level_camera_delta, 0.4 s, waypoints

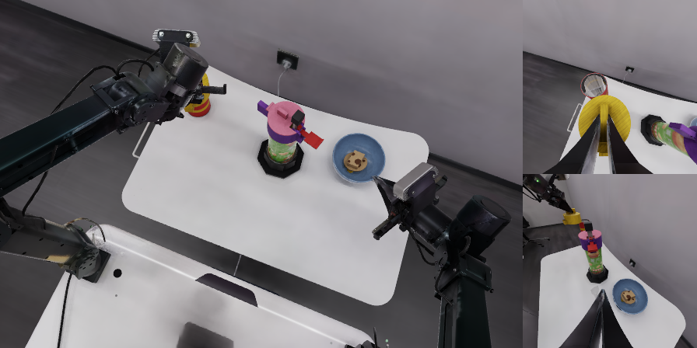R 227 670 197, -57 34 75, 80 0 60, 0. L -147 638 401, 3 71 70, 100 2 -6, 10. Camera 912, 0 95 30, 100 0 0

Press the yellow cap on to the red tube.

R500500500500500500500 L478478528501506498490
